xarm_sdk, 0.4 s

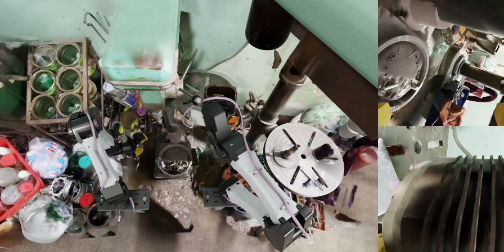R 284 -164 645, 89 -13 -44, 44 -2 90, 66. L 300 183 264, 41 -74 -54, 40 -38 83, 82. Camera -124 -40 1289, 46 -2 -89, -3 -100 1
right.set_servo_cartesian([283.8, -163.9, 644.9, 116.2, 2.2, 82.8])
right.set_gripper_position(591)
left.set_servo_cartesian([300.4, 183.2, 264.1, 122.8, 8.2, 33.9])
left.set_gripper_position(736)

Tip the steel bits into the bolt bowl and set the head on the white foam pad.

right.set_servo_cartesian([289.3, -156.5, 660.8, 113.2, -1.3, 84.0])
right.set_gripper_position(218)
left.set_gripper_position(743)
